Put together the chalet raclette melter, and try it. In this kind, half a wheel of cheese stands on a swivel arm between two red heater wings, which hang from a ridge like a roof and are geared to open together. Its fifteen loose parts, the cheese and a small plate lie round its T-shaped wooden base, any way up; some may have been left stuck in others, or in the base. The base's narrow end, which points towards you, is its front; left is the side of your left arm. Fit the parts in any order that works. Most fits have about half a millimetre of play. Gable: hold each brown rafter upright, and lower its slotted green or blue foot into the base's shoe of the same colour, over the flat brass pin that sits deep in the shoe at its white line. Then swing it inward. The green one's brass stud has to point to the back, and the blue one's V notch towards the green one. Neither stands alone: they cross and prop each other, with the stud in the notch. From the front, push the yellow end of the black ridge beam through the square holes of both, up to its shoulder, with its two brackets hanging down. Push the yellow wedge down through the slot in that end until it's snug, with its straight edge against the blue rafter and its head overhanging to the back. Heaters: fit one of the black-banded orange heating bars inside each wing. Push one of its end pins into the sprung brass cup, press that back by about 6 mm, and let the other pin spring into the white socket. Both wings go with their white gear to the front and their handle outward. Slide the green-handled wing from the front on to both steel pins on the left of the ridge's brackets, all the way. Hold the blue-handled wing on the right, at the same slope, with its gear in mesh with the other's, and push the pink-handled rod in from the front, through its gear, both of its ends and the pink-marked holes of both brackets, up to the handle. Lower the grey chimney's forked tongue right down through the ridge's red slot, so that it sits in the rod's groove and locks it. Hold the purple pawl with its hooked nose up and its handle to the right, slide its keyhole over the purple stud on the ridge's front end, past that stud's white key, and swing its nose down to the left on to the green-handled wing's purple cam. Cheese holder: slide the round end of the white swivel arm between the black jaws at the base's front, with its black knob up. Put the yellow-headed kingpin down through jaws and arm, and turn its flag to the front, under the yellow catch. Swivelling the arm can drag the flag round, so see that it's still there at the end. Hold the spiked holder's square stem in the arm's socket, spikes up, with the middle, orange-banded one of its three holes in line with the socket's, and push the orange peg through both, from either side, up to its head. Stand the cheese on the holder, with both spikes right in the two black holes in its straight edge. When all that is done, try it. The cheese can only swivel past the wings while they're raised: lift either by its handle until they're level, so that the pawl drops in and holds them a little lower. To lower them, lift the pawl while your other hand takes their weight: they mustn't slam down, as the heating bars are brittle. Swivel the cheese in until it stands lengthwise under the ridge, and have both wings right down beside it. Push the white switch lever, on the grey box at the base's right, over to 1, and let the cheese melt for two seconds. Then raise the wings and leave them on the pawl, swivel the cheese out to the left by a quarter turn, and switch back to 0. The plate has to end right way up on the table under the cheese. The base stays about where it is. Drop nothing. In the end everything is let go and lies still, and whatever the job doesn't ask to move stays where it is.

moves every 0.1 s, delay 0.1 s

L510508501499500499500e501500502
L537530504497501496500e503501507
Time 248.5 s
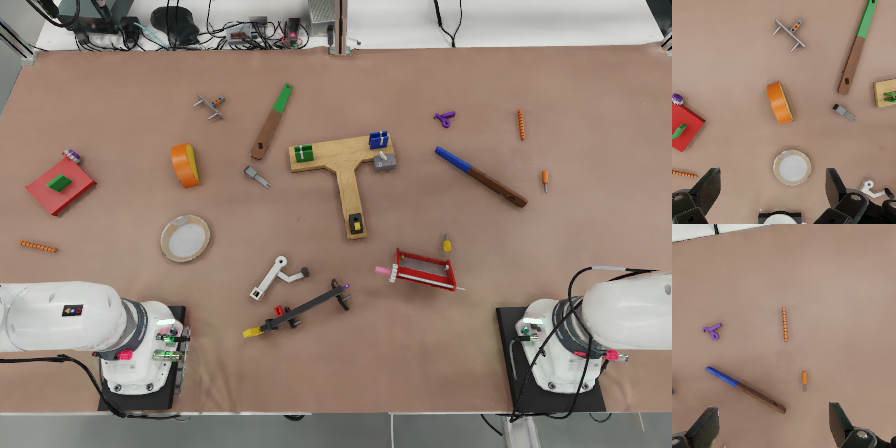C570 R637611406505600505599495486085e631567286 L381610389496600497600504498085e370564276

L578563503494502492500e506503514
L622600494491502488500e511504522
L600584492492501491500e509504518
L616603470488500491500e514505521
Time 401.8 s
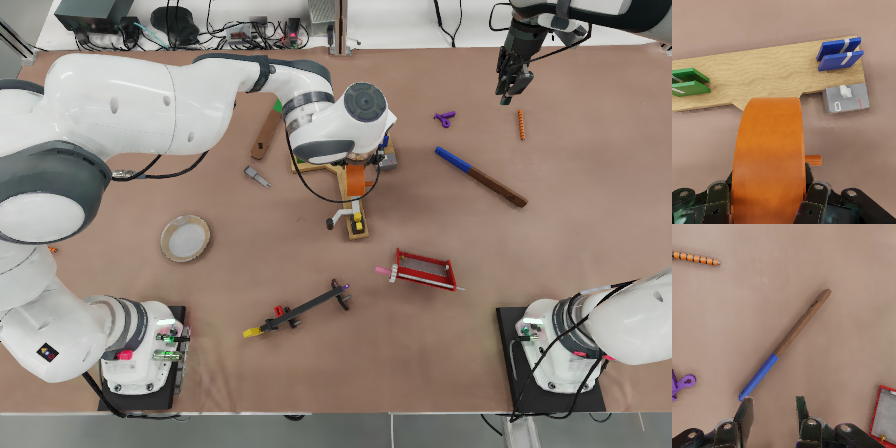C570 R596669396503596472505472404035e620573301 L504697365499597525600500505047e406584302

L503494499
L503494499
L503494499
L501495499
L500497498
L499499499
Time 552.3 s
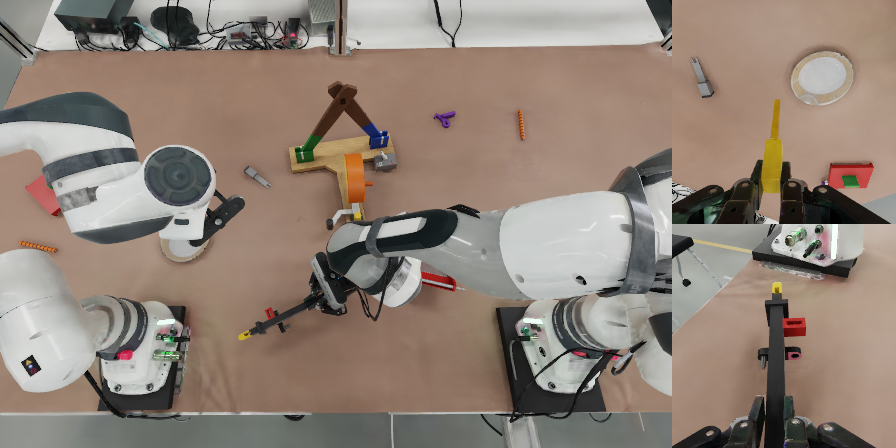C570 R475713277436570469456500590016e584579272 L412662333462584538431502428014e342570244

R498453500498503499490 L494485549504522500490
R499455500498503499490 L495486545504520500490
R499453503494506497490 L494485547504520500490
R499453505491510495490 L495484548504521500490
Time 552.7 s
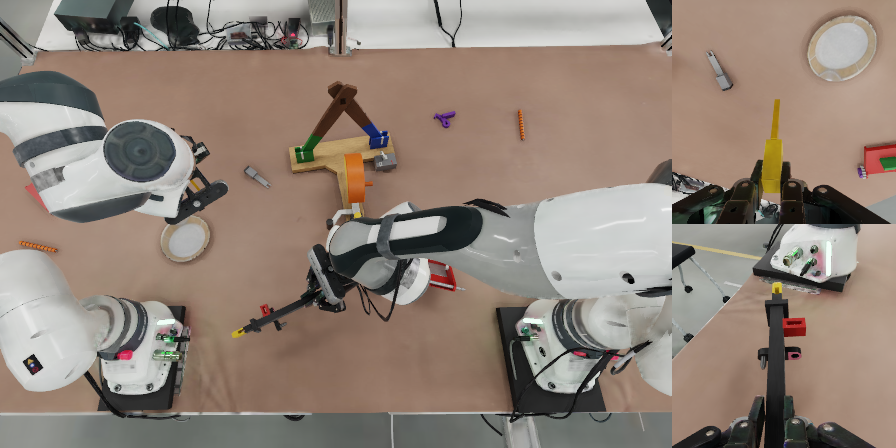C570 R474702278436570468458502591016e590575271 L409658345471584545418503442014e337572242

R499458506490510495490 L496485545504519500490
R499456509490512494490 L495485546504520501490
R500454511489513493490 L494484548504521501490
R500457510490513494490 L495485545504519501490
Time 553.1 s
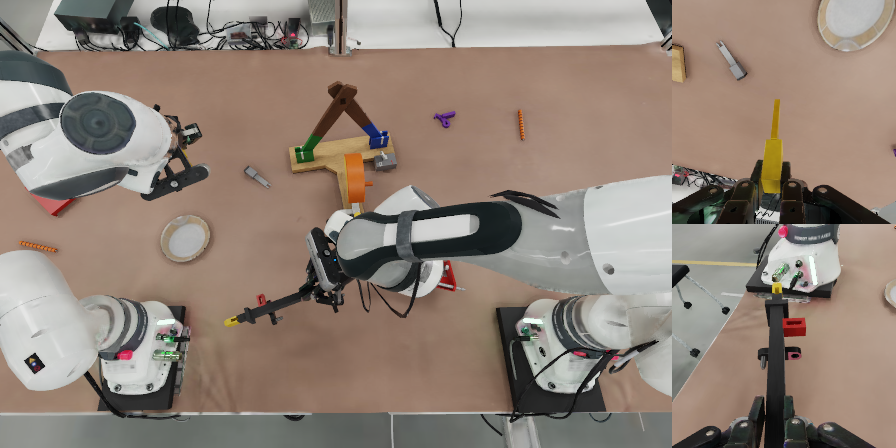C570 R475691280437571468468513594016e598571270 L407655356481584550409504459014e334573242

R501455512491514494490 L494483547504519501490
R503455513491515493490 L494481550504520502490
R503459512493514493490 L495481547504519502490
R505457515494517493490 L498486536504513502490
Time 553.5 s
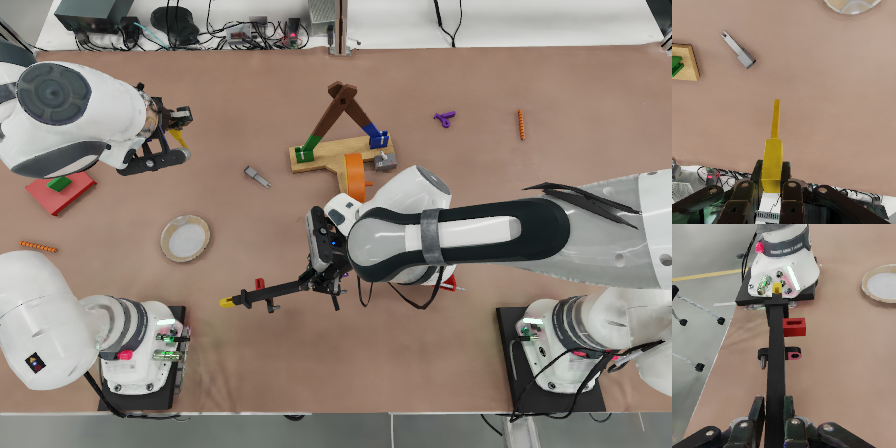C570 R475680284438573471483524596016e605568270 L404652367492585553403505477014e332574244

R507456518495519492490 L501490525504507503490
R505465515496516494490 L505494516504503503490
R506466517498518494490 L507495513504502504490
R508467520499520494490 L507495513503502503490
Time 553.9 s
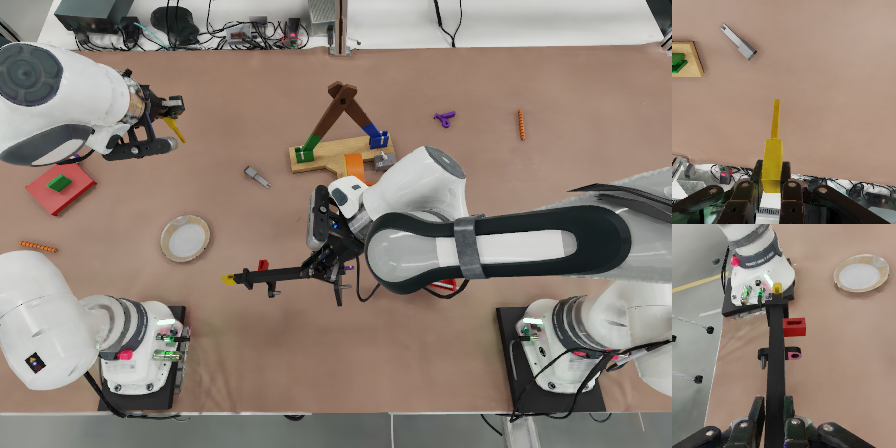C570 R478669289441577477501530596016e613566269 L403650371497584554401506484014e331575245

R509468524500523493490 L507495513503502503490
R510467523501525494490 L507496513503502503490
R510470523503526494490 L507496513503502503490
R511473522504526495490 L507496513503502503490
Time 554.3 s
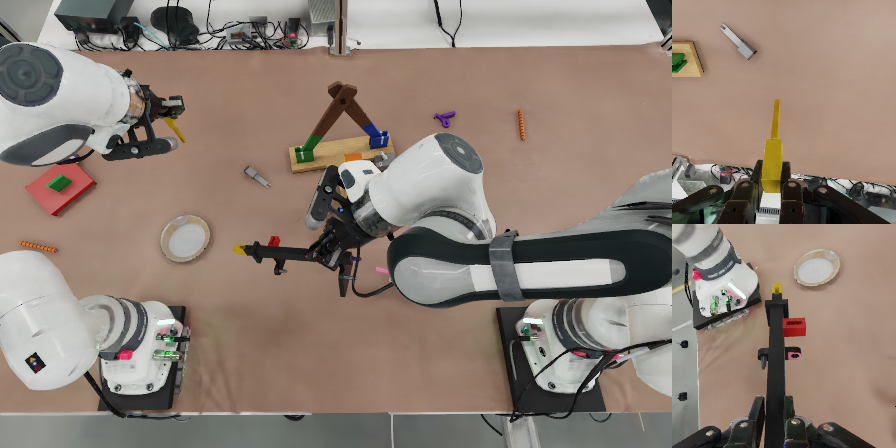C570 R482663297445583490525528593016e620565267 L403650372497584554401506484014e331575245

R510478522505526496490 L507495513503502503490
R510481523505526498490 L507496513503502503490
R510484524506526499490 L506497512503501503490
R510486525507525499490 L506498511502501503490
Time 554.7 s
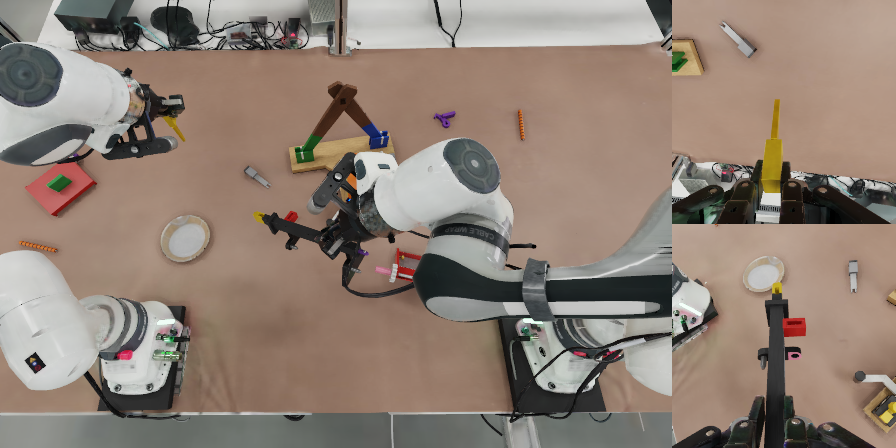C570 R488659304452587509551520584016e624564264 L403649372497584555401506485014e331575245

R510489525508525500490 L506499511502501503490
R510490525508525500490 L506499510502501502490
R511493525509525500490 L506499510502501502490
R512494526509525501490 L506499510502501502490
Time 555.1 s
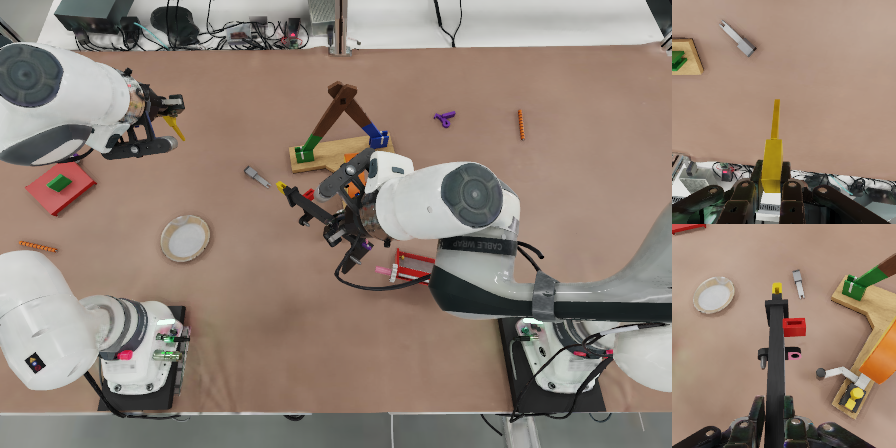C570 R493660312460587528571511569016e625564261 L403649372497584555401506485014e331575245

R512495527510525502490 L506499510502501503490
R512496528511524502490 L505499510502501503490
R512497529512524503490 L505500509
R512498529513523503490 L505500509
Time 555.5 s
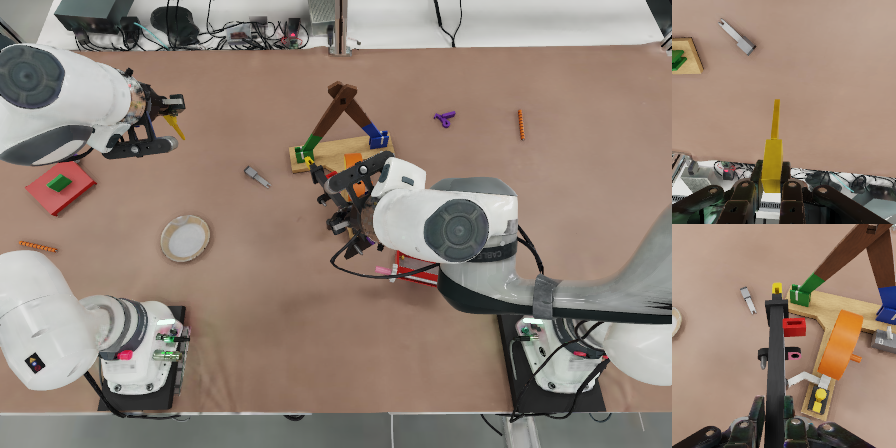C570 R500663321471584546587503549016e623564258 L403649373496583556401505486014e331575245

R511500530514522504490 L504500509
R510503531514522505490 L504500508
R504504531511518506490 L504500508
R498505530508513506490 L504500508
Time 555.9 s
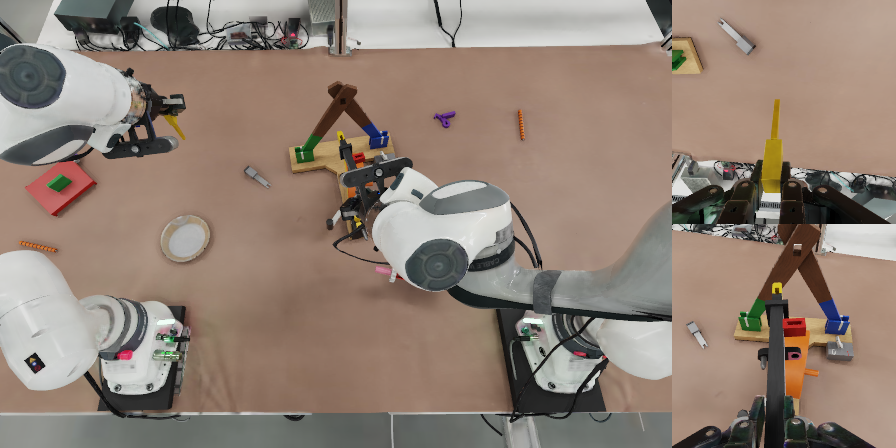C570 R509666330485575564596497527016e621565257 L403649373496583556401505486014e331574245

R490502522504508505490 L504500508
R483498520502504504490 L504500508
R477494518501501504490 L504500507
R474492518500499505490 L504501506
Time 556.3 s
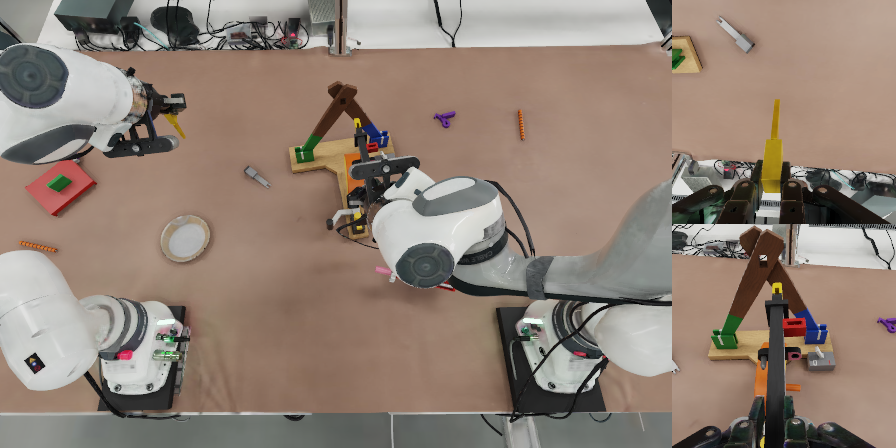C570 R513669338491572569598496517016e618565261 L403648374496583556401504487014e332574246

R475492513500499505490 L502501504
R476493512500499505490 L501501502
R476493510499499505490
R476493511499499505490
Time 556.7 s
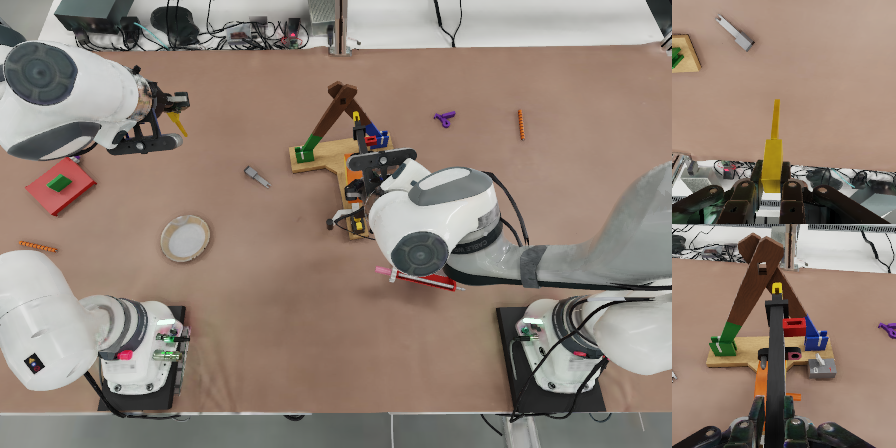C570 R512669342491571570599496516016e617565263 L404649375495583556401503487014e333573247

R476492512499499504490
R476493512500498504490
R476493512500498504490
R477494510500498504490
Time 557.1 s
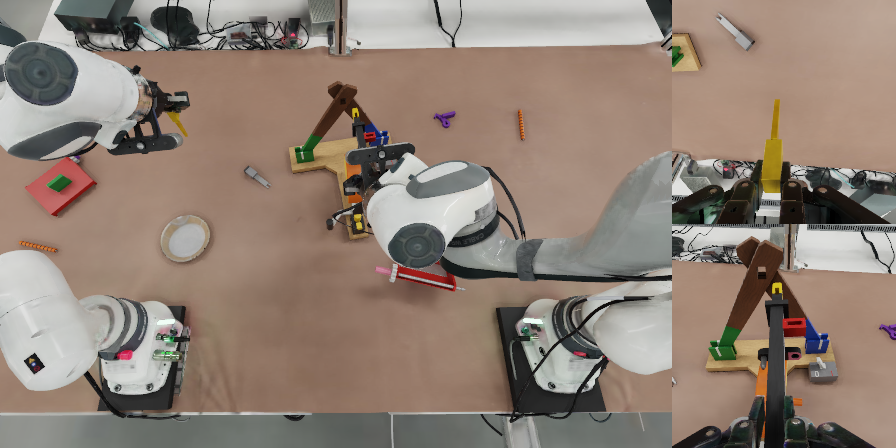C570 R512668345492571570599497516016e616565265 L404649375495582556401503487014e333573247

R478494507499498504490
R478493505499498504490
R479493503500498504490
R479492502500498504490
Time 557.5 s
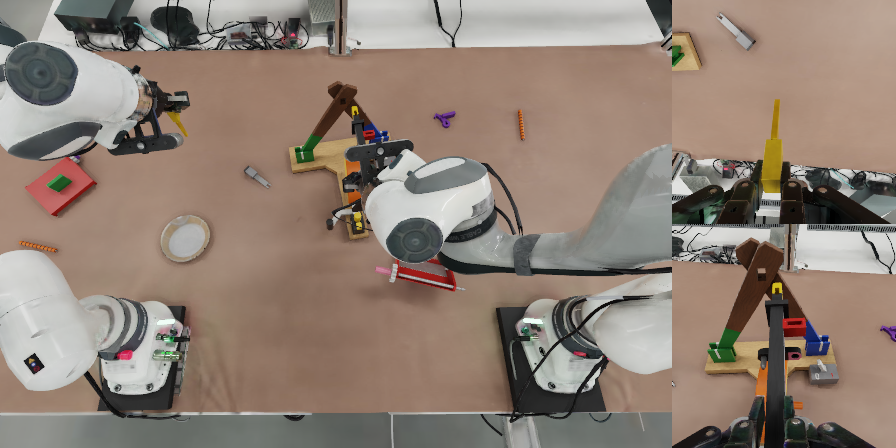C570 R511669346492571570599496516016e615565267 L404649375495582556401503486014e333573248

R479493502500498504490
R479493502500498504490
R479493502500498504490
R479493502500498504490
R479493502500498504490
R481494501499498504490
R486498500499499503490
R492500499
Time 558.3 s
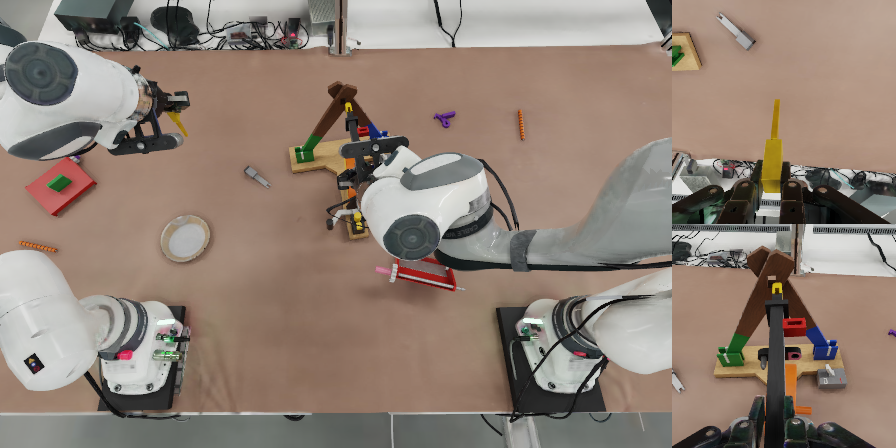C570 R507667347489571570599499517016e615566268 L404649375495582556401503486014e333573248

R496500499
R498500498
R498499498
R498498498
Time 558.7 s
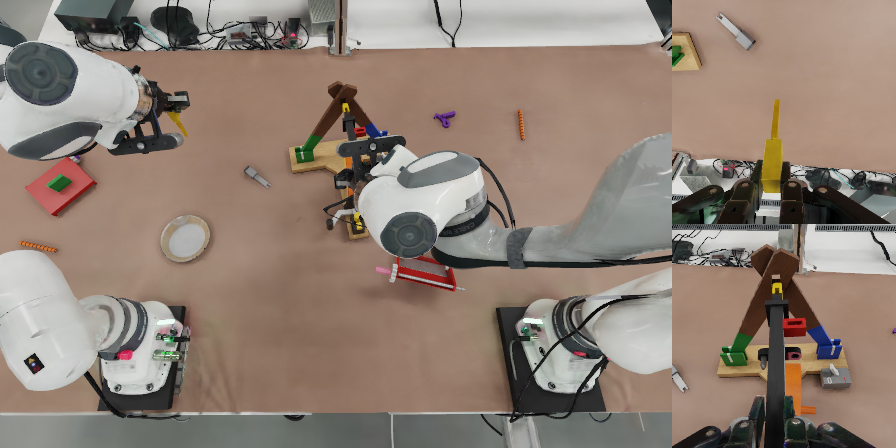C570 R506667347488571569599499517016e614566269 L404649375495582556401503486014e333573248

R498498498
R498498498
R499499498
R499499498
R499499498
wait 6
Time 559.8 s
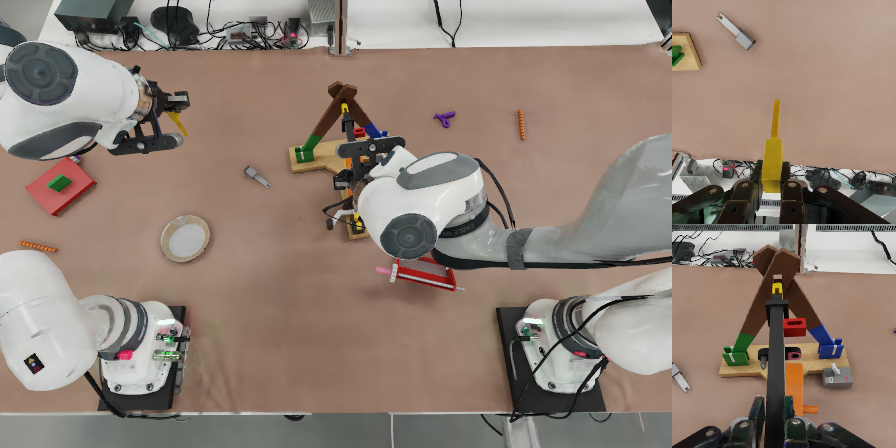C570 R506667347488571569599500517016e614566269 L404649375495582556401503486014e333573248

R500500503
R499500506502500501490
R499501508503500501490
R499502506
R499503504
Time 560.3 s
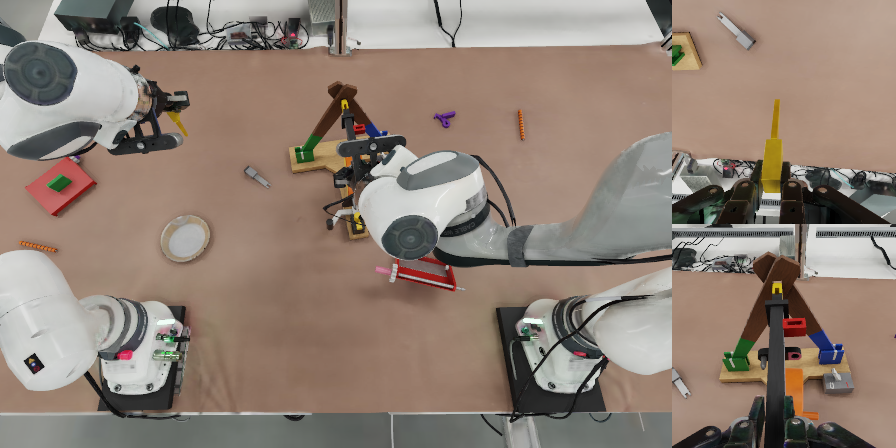C570 R506666348487569571598500517016e614566269 L404649375495582557401504486014e333573247

R499503502
R499502501
R499501501
hold
hold
R499502501
R499502501
R499502501
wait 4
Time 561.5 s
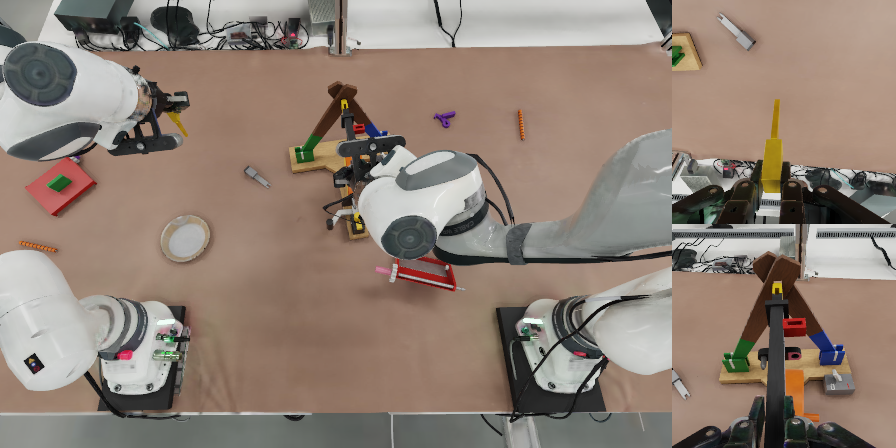C570 R506667349487569571598500517016e613566270 L404649375495582556401504486014e333573247

hold
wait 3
R501499502
R501499503
R500499504
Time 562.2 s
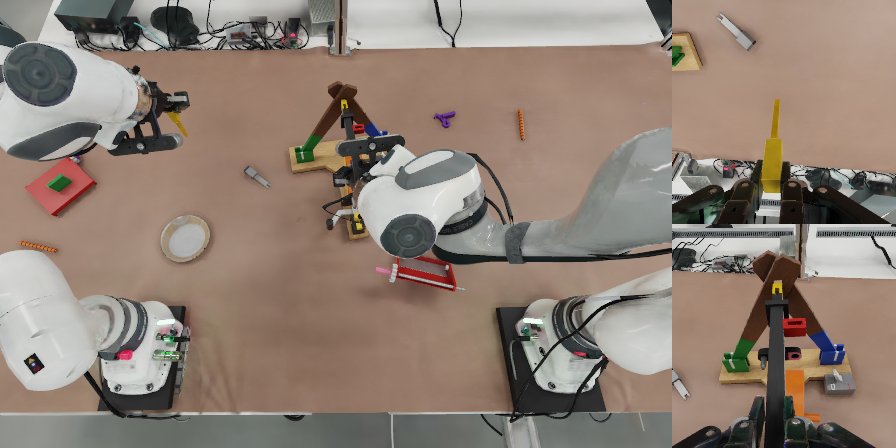C570 R505667349487569571599501517016e613566271 L404649375495582556401504486014e333573247

R500499505
R499499505
R499499505
R499500507
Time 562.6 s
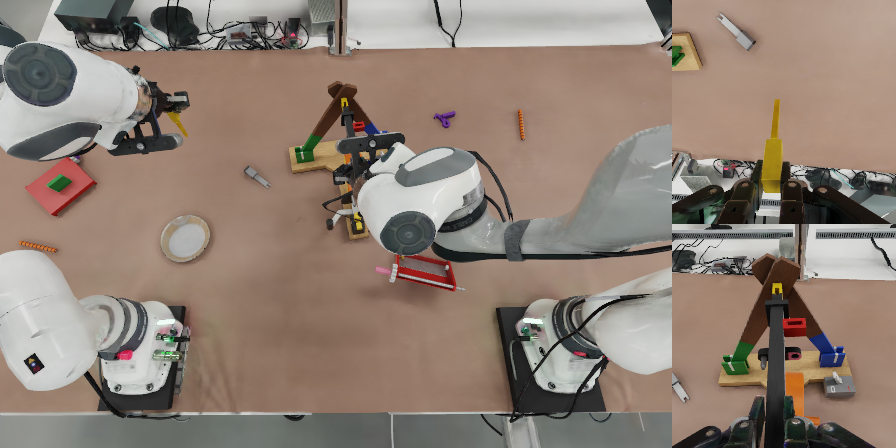C570 R505667350487569571599501517016e613566271 L404649375495582556401504486014e333573247

R499500509
R499500509
R499500511
R499500512
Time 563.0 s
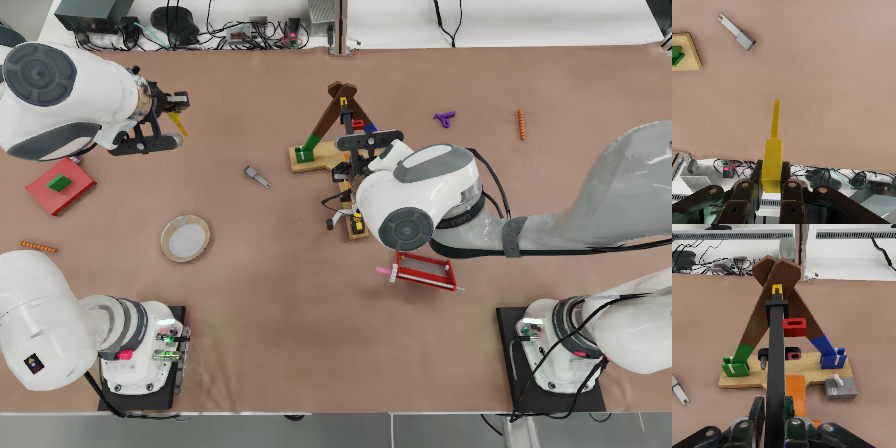C570 R505667352487569571599501517016e612566272 L404649375495582556401504486014e333573247

R500500510
R500500510
R500500510
R500500509
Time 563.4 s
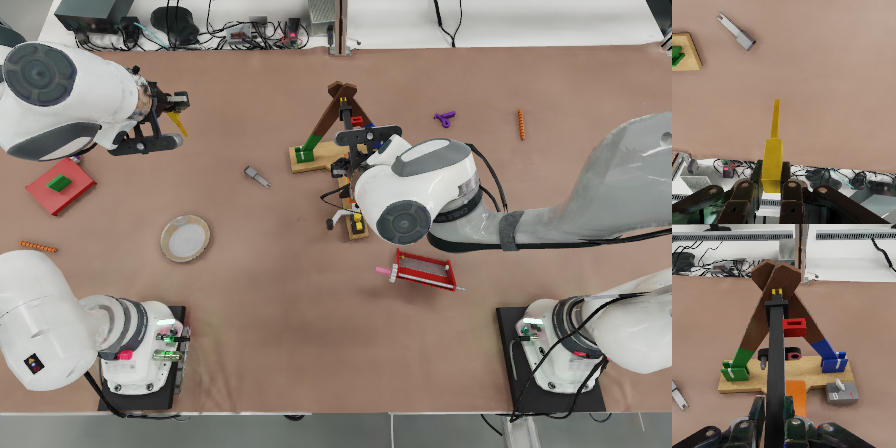C570 R504667354487569571599501517016e612567274 L404649375495582556401504486014e333573247

R500500510
R500500511
R500500510
R500500511
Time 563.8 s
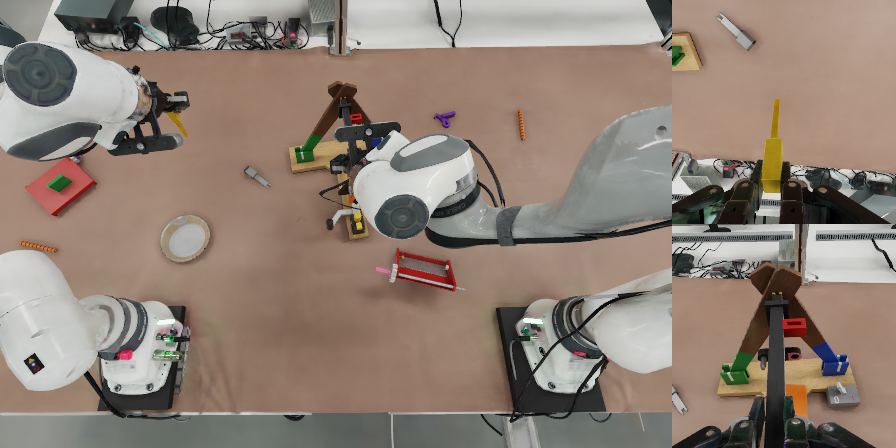C570 R504667357487569571599501516016e611567276 L404649375495582556401504486014e333573247

R500500512
R501500510
R501500511
R501500511
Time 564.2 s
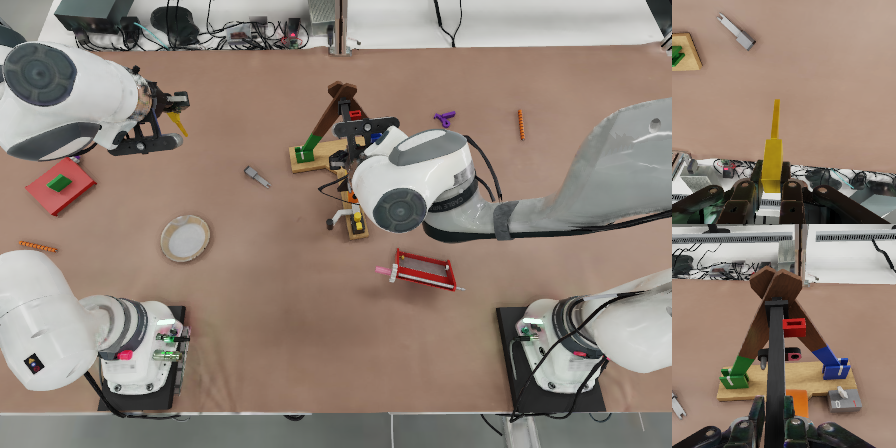C570 R503667359487569571599502516016e611567277 L404649375495582556401504486014e333573247

R500500500500500500490
R500500500
hold
hold
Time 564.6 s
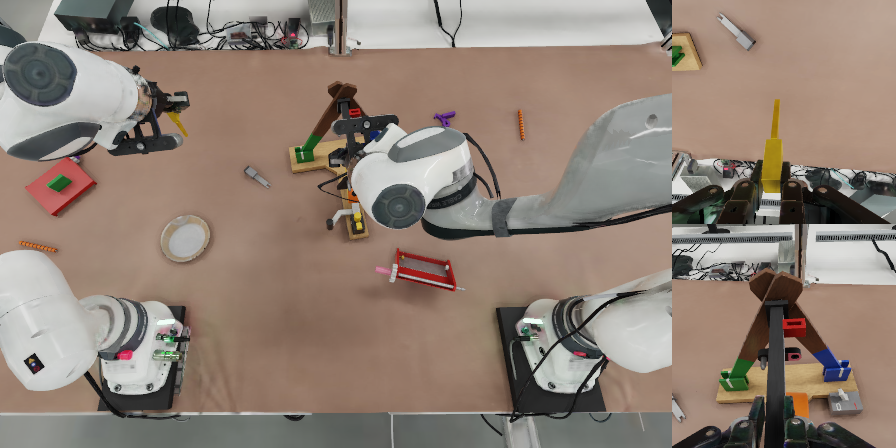C570 R503667360487569571599502516016e610568278 L404649375495582556401504486014e333573247

R500500500
R500500502
R500500504
R500500506
R500500507500499499490
R500500507
R500500508
R500500508
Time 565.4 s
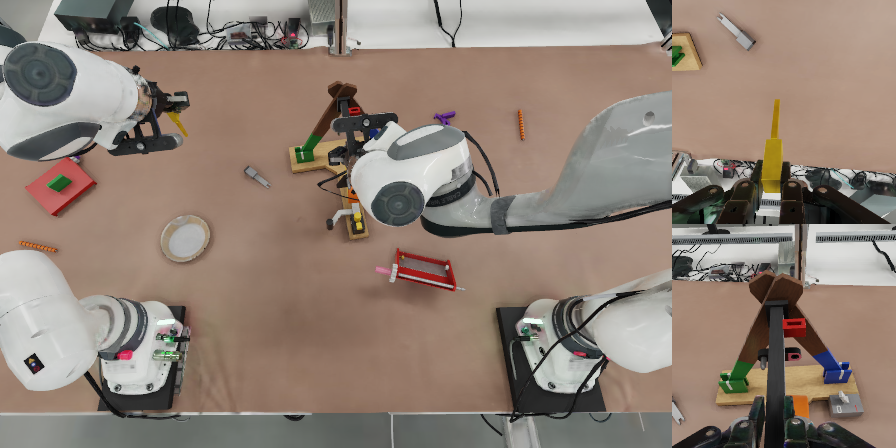C570 R503667361487569572599502516016e610568279 L404649375495582556401504486014e333573247

R501500507
R501500505
R501500505
R501500505
R501500505
R501500505
R500500500500500500490
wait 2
R500500499
hold
R501500499500500500522
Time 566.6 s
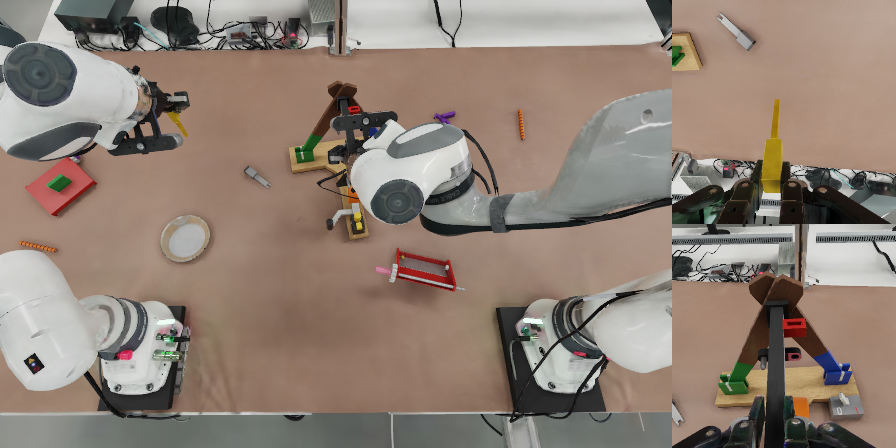C570 R503667362487569572599502516016e610568279 L404649375495582556401504486014e333573247

R501500499500500500522
R501500499500500500522
R500501498500500500514
R500502496
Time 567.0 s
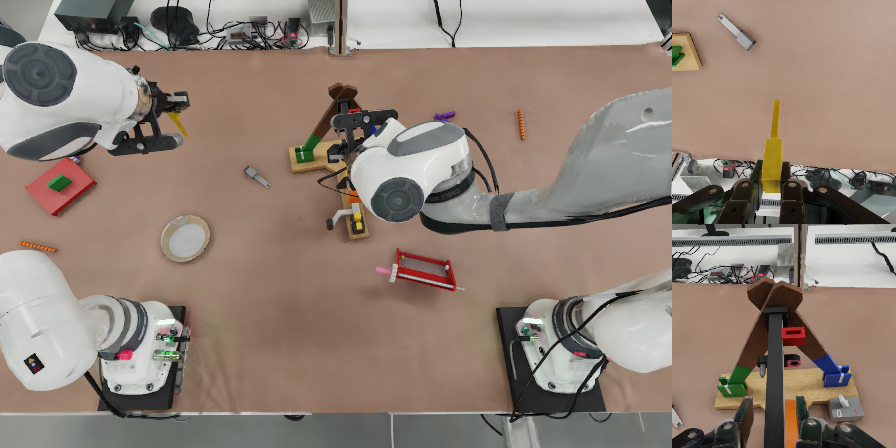C570 R503667363487568572599502516036e610568279 L404649375495582556401504486014e333573247

R499502495
R499502495
R499502495
R499502495
R499502495
R499502495
R500502496
R502498492
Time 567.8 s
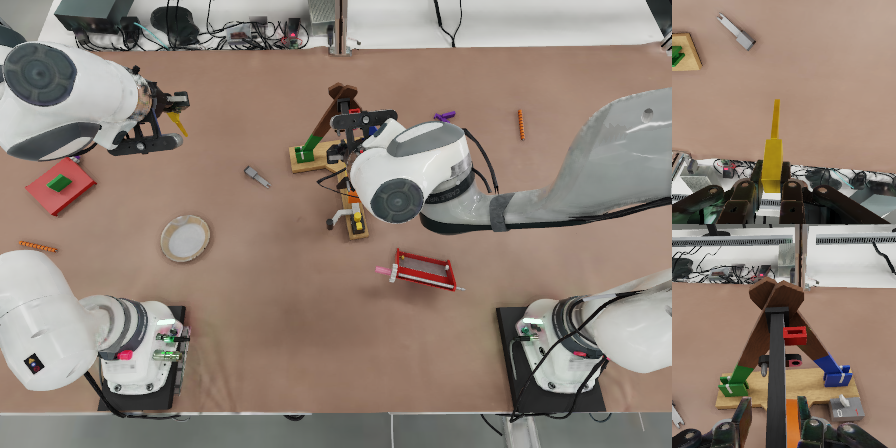C570 R503667362487568572599502516038e610568279 L404649375495582556401504486014e333573247

R504494489
R506486483
R509479477
R512473473
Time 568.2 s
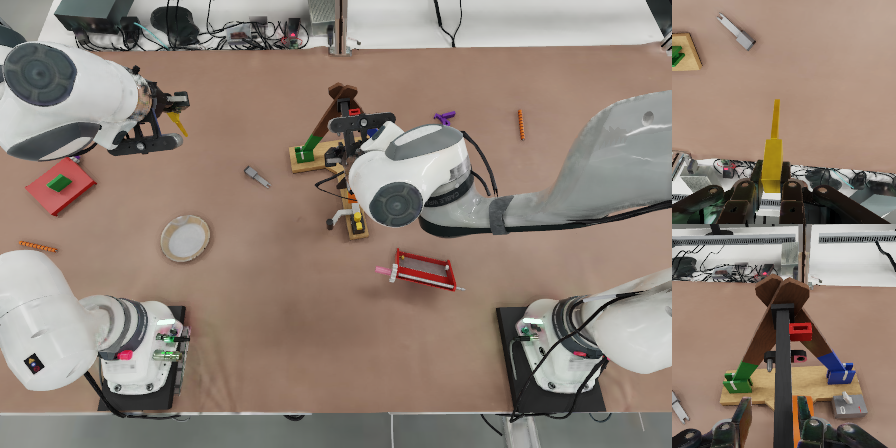C570 R501666360486569571599502517038e610568278 L404649375495582556401504486014e333573247

R515469470
R516476477
R517484485
R528493498 L510493504
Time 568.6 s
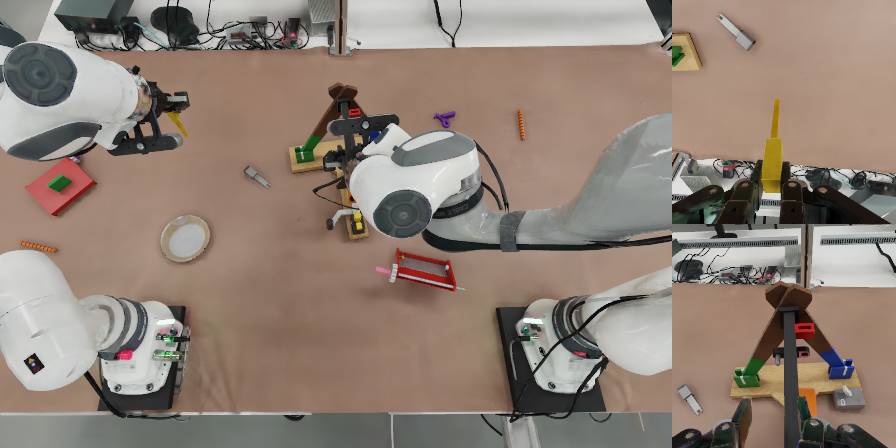C570 R501659354485568572598503517038e613566271 L404649375495582556401503486014e333573247

R539499509 L519486508
R548500516 L531479514
R553498520 L541476517
R554496519 L547478520
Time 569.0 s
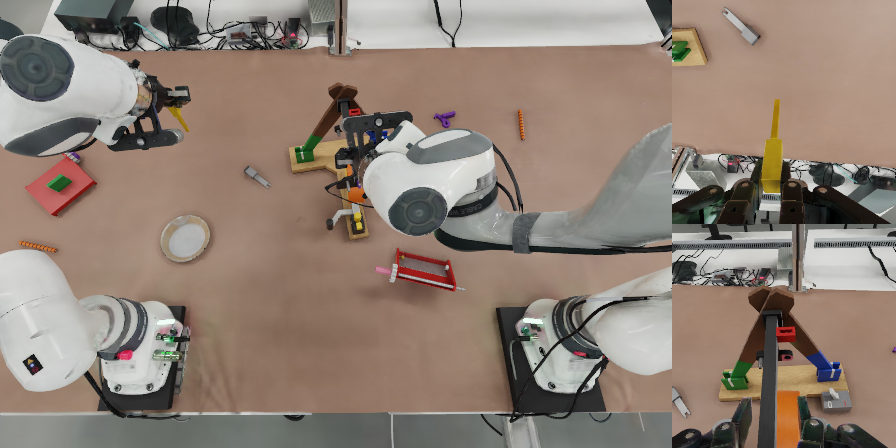C570 R509659356487568572599502517038e616565268 L407644376496581558401504488014e333572249

R555494517 L552483522497498501490
R554494515 L554487524497497501490
R554495515 L555489525497497501490
R554495516 L556491525497497500490
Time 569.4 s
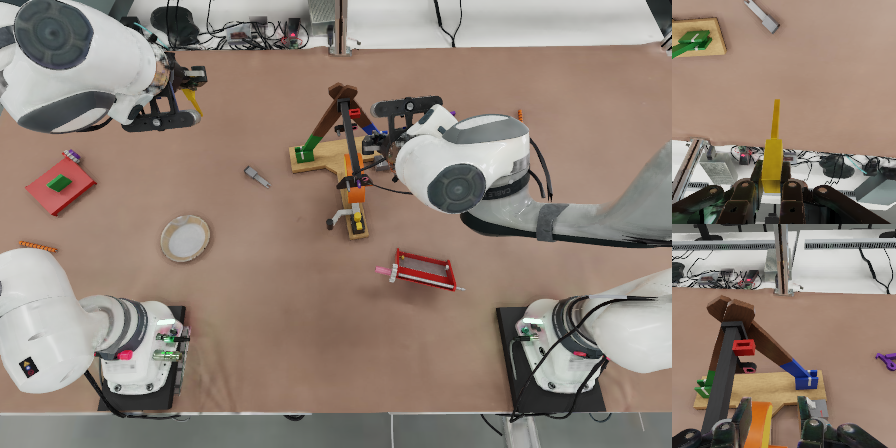C570 R522659364487569572599502517038e621564263 L418637381497581558401504489014e340569255

R554495516 L555493524497497500490
R554495517 L555494523497497500490
R542495512 L545498518497497500490
R542495512 L545499518497497499490
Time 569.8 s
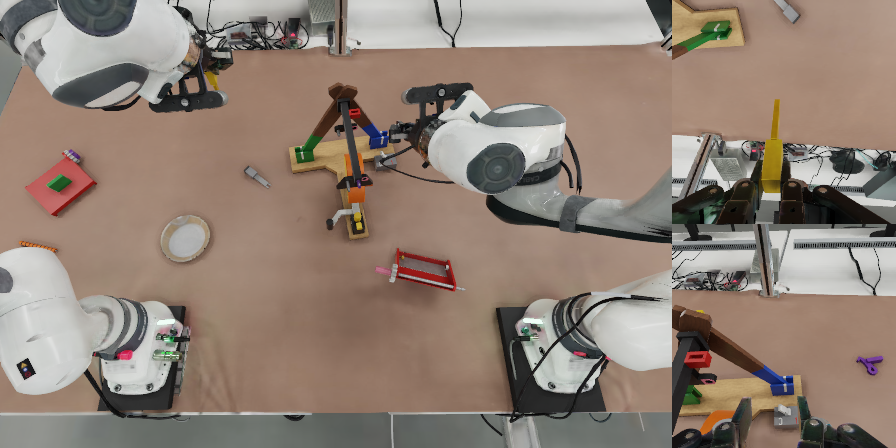C570 R536659370487569571599502516038e625564259 L431633386496581558401503489014e350565262

R542495513 L547500519497497499490
R547495516 L551500520498497499490
R540495513 L545502517498497500490
R541495513 L548505517497497500490
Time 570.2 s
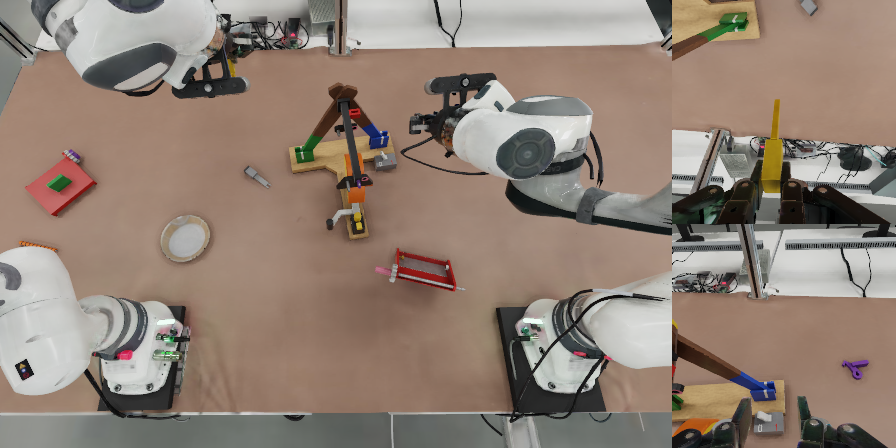C570 R546659375487570571599502516038e627564257 L440630391496581558401504489014e359564268

R543494514 L550506518497497499490
R547494516 L554506520497497499490
R540494512 L546507518497497499490
R540495512 L548510518497498500490
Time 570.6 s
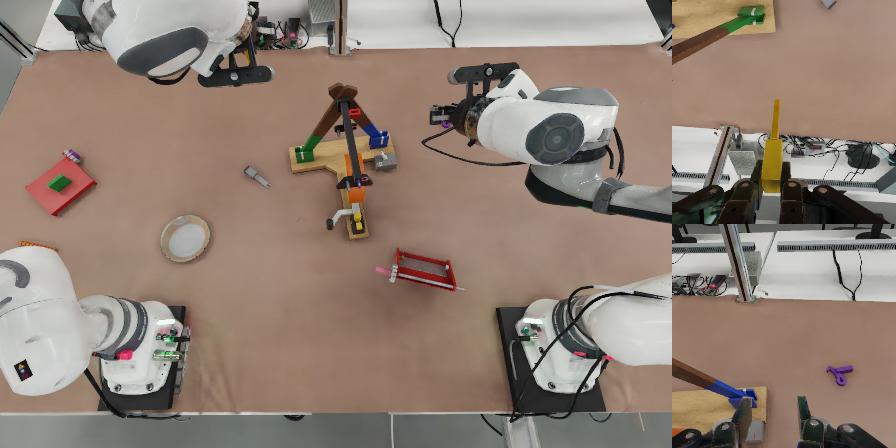C570 R557659381487570571599502516038e629564257 L451628395496581558401504488014e368564273

R541495512 L550512519497498499490
R546494515 L554512520497498499490
R538494512 L547513517497498500490
R539494512 L548515518497499500490
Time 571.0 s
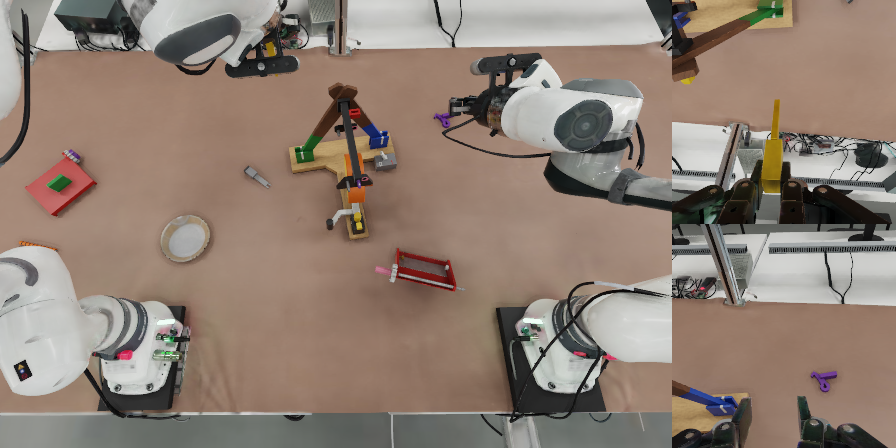C570 R568659386487569571599502516038e630564257 L461628399496581558401504487014e378565278

R540495513 L550517519497499500490
R544496515 L554518520497499500490
R536497512 L546518517497499500490
R536499513 L546520517497499500490
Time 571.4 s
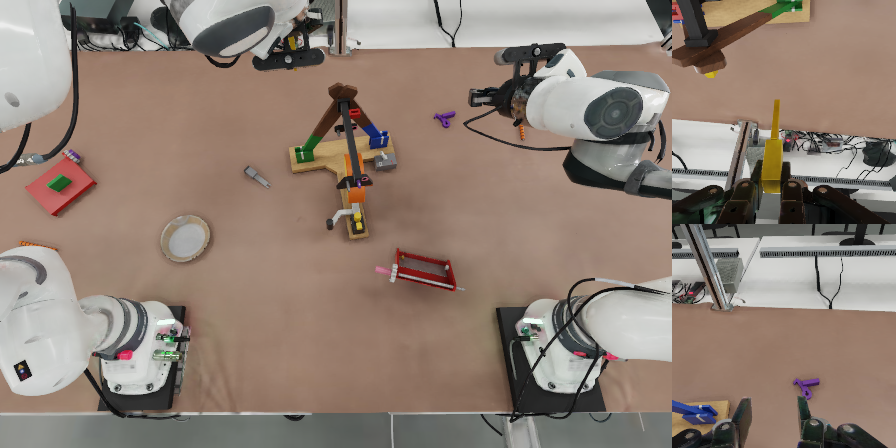C570 R579658391488569572599502515038e631564258 L471628403495581558401504487014e387568282

R537500515 L546523517497499499490
R541501519 L547524518497499499490
R534502516 L540523515497499499490
R520502511 L542527516496499500490
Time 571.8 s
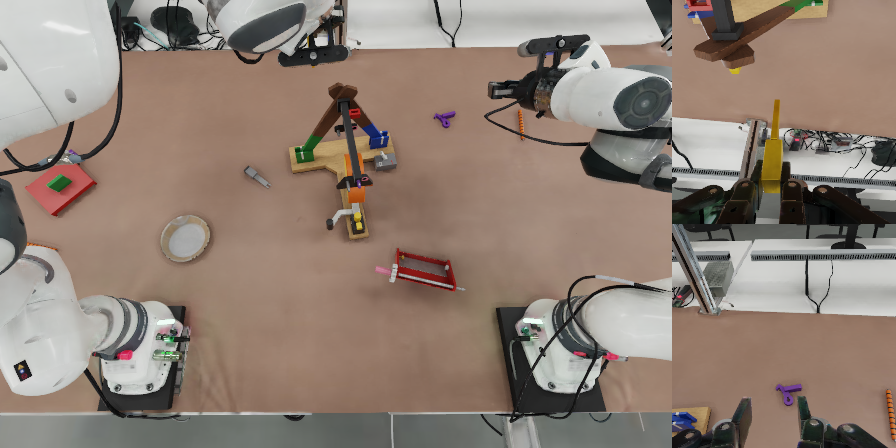C570 R591658395488568572599501515038e633564259 L481630407495581559401504487014e396572287

R507501507 L542530515496499499490
R501499504 L539529514496500499490
R500497504 L534533509497500499490
R500497504 L528535504496500499490
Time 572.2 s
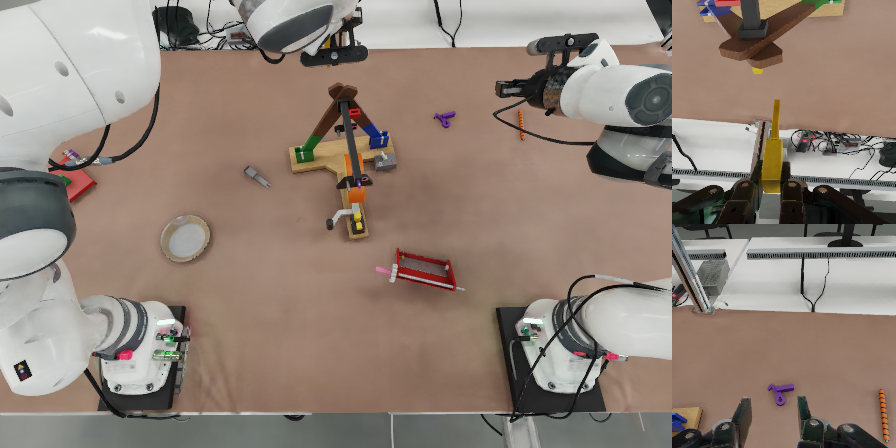C570 R594659397488569571599502515038e633564261 L489633410495581559401503487014e403576290

R500497504 L522534500496499499490
R500497504 L518530499496499498490
R500497504 L516527498497498498490
R500497504 L514526497497498497490
